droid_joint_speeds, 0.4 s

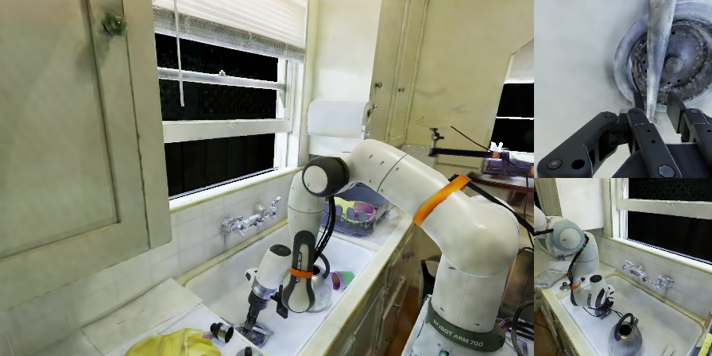R joints -1 65 1 -111 -38 196 3, 557 102 -163, 26 19 -95, -56 83 1, 28. Camera 5 631 621, 64 -72 -28, -74 -67 2

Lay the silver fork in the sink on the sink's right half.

[0.00, 0.00, 0.00, 0.00, 0.00, -0.01, -0.01, 1.00]
